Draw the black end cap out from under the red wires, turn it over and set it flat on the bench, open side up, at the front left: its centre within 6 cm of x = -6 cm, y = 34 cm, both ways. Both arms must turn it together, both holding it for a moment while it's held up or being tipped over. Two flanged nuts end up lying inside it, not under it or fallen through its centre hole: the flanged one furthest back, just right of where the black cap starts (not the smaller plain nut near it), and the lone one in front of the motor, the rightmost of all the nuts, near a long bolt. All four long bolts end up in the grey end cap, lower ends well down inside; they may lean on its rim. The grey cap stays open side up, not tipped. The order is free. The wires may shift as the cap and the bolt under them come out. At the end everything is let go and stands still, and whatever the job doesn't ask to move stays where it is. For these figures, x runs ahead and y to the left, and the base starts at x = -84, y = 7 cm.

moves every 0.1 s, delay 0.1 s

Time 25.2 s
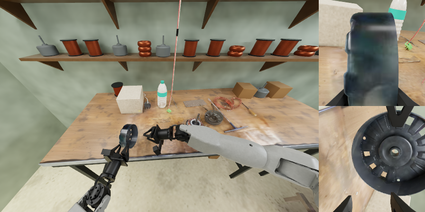C541 R480628328411543516458410507040e629609278 L453627317517504598597480484044e408627161 E500540

R491507502 L502482504500500480490
R496503502 L502484503502500490490
R499502502 L501486502503500497490
L501488501504500500490
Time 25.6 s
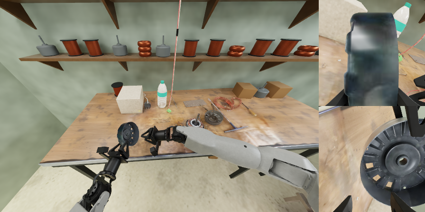C541 R477630328411543515458410507040e626611278 L453625319516504599590457487044e416632160 E500540

L502489501503501500490
L502489501503501500490
L502489501503501500490
L501490501
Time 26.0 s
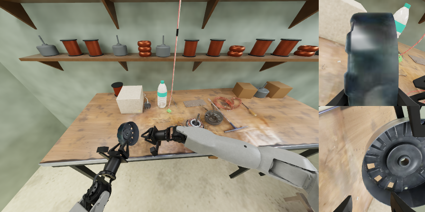C541 R477630328411543515458410507040e626611278 L454624319516503599590458486044e416632160 E500540

L500493500
L500497500
hold
hold
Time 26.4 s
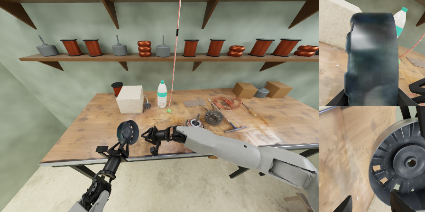C541 R477630328411543515458410507040e625612279 L454622319517501599589458485044e416632161 E500540

hold
R489506501
R477512502
R470515502
R469514500
R475511502
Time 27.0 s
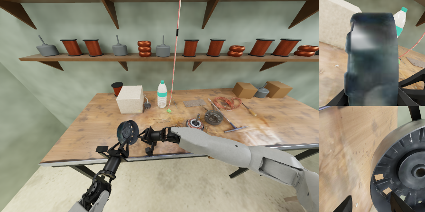C541 R471634329411543516458410507040e620614280 L454622319517501599589458485044e416632161 E500540

R479509503
R488505501500500500460
R496503500500500500460
R500501500499500500475
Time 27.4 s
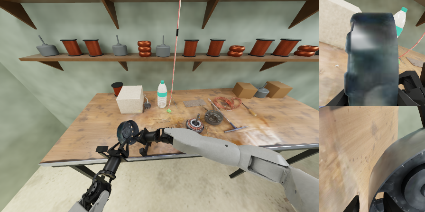C541 R462637330411543515458410506015e613617283 L454622319517501599589458485044e416632161 E500540

hold
L501502500
hold
R504501500499500494496 L501504501498500493490
R508501501498500487496 L501506502497500487490
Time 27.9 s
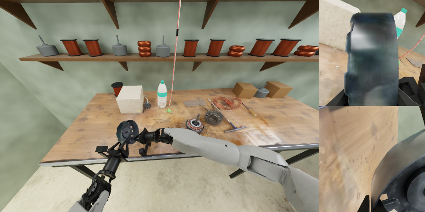C541 R462638330411544515457410508004e612616284 L453622319517501599589457485044e416632161 E500540

R512499504498500481496 L502505504498500481490
R513495506498500478496 L502504506498499478490
R513494506498500477496 L501505506497499477490
R513494506498500477496 L500505506497499477490
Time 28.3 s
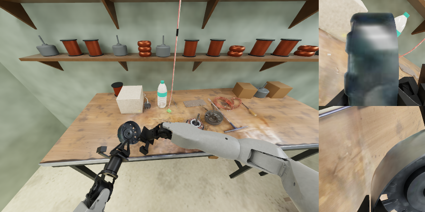C541 R467639330426566512435425512004e611610289 L455625320517502599575435488044e423636161 E500540

R510493505498499480496 L499504505497499480490
R508494506498500483496e483484517 L499503505498499483490e526511502
R503496505500500491496e489493508 L498501504499499491490e518507501
R500498502500500497496 L498501502500500497490
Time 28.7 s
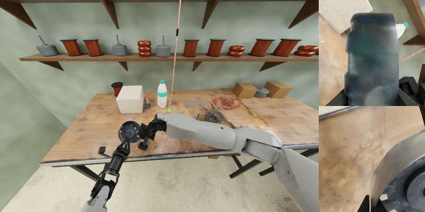C541 R471637332445583509418444514004e605602297 L455626322517501599555417491044e431639161 E500540

hold
hold
hold
hold
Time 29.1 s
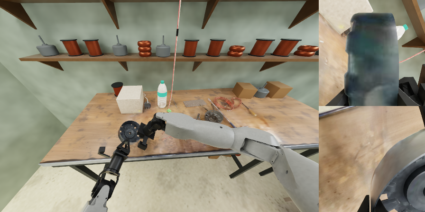C541 R471637332446584509417446515004e604602297 L455626322516501599554416492044e433640161 E500540

L500501500500500500531
L500501500500500500531
L500501500499500500529
R498497501 L499504500498499500509
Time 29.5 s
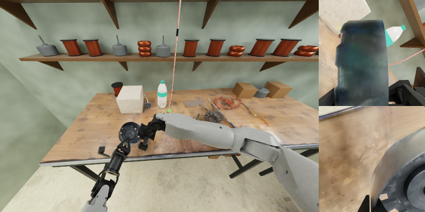C541 R472639332448585508416447515004e604602297 L455626322517499599554416490069e433640161 E500540

R498495502 L500503500
R498495501 L501502500
R499497501 L500502500
R499498500 L496501483
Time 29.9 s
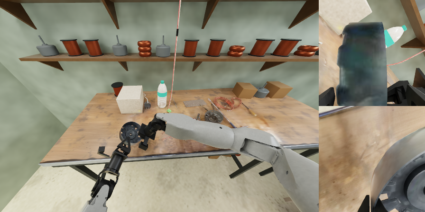C541 R472639332448585508416447515004e605602297 L455626322517500599554416491073e433640161 E500540

L493501466
R509503506500496492497 L472503465501500512500
R518506512500492483497 L454508474502500524500
R526507520500489476497 L438506491504500534500e467476488
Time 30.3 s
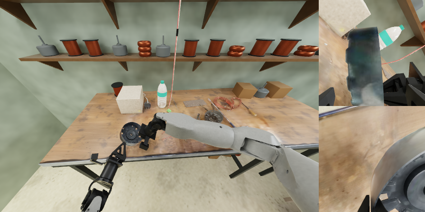C541 R475640332454588506412453512004e604600298 L448625313516499599562422489073e430633152 E500540

R527506527500489474497 L437504501505501536500e470484499
R528510526499488472497 L440505508505499536500
R527514525499488472497 L446506512506499537500
R516521516500492482497 L457505519506501539490e471495520
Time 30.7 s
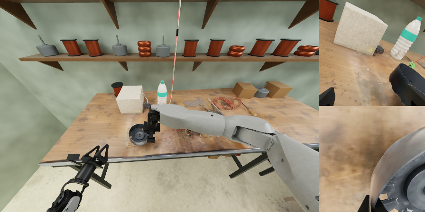C541 R487645342489599500401489497004e597590305 L423625313516499599592464485073e418626151 E500540

R506526508500496492497 L464504524506501539490e476501525
R501522500499499497497e494501501 L473502531507500538484
R503518498e497500501 L480500534507500538490
R504509501 L486500538507500538483
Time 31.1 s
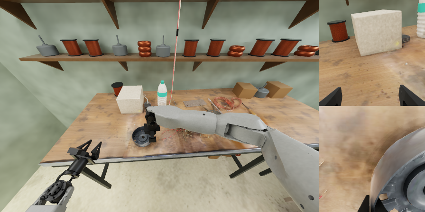C541 R490653344500600500400500490004e591588307 L410627322517500599597519484056e407625160 E500540

R500503503 L490499540507501538489e473500541
R501503502500500499523 L495500541507501536483e477501541
R501503500500500499523 L496498540507500534489
R502484500500500499518 L498499532505500526488
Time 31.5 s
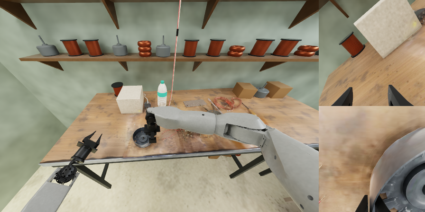C541 R489654345500600499400500491015e591588308 L407628337517500599573567487033e396624174 E500540

R504467500 L498498524504500519495
R501459503500510499505 L496497513503499509500
R497461506500521500505 L498500505500500503500
R495484505498529499507e494484506
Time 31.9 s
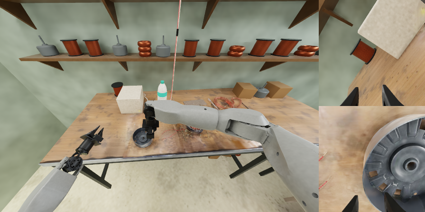C541 R487640346498600500400498500028e591583309 L407627345517499599556582491024e390623183 E500540

R493501504496532499505e490490505 L499503499
R489507507497533500500 L499503499
R484505508497533501500 L499503499
R482506507496533501500 L499503499
